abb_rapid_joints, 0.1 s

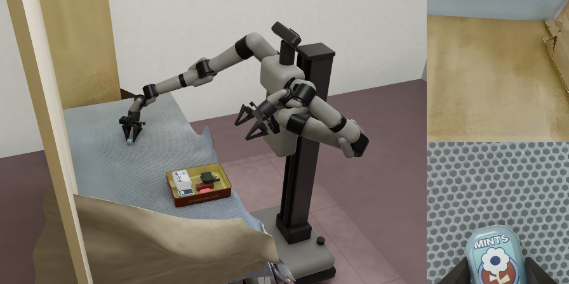R joints -43 25 -18 -35 -9 8 -62, 595 -325 17, 31 40 -86, 80 -60 1, 32. L joints 52 71 126 -141 5 -66 -67, 279 261 358, 79 0 -62, -3 100 -4, 89. Camera 829 1504 1233, -28 -78 -56, -94 33 0
T_ROB_R: MoveAbsJ [-43.2,24.9,-17.9,-35.0,-8.9,8.0,-62.2], vmax, fine, tool0;
T_ROB_R: g_MoveTo 31.5;
T_ROB_L: MoveAbsJ [52.3,70.7,126.3,-141.1,5.1,-66.5,-67.3], vmax, fine, tool0;
T_ROB_L: g_MoveTo 89.4;

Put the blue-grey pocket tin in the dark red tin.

T_ROB_R: MoveAbsJ [-44.7,25.8,-22.2,-34.6,-4.6,7.9,-60.6], vmax, fine, tool0;
T_ROB_R: g_MoveTo 0.0;
T_ROB_L: g_MoveTo 89.3;
